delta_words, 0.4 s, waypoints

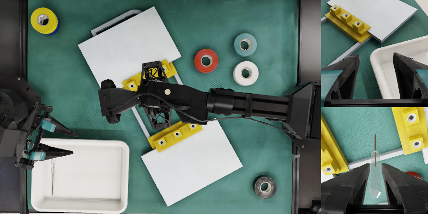R 5 709 14, 3 100 0, -15 1 99, 10. L -212 688 -105, 88 37 -30, -32 1 -95, 39. Camera 884, 2 100 -2, 100 -2 0

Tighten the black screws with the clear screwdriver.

R left 25 up 10 away 46 tipnear 1 ccw 46 tipleft 2 close 10 L right 0 tipaway 0 open 1
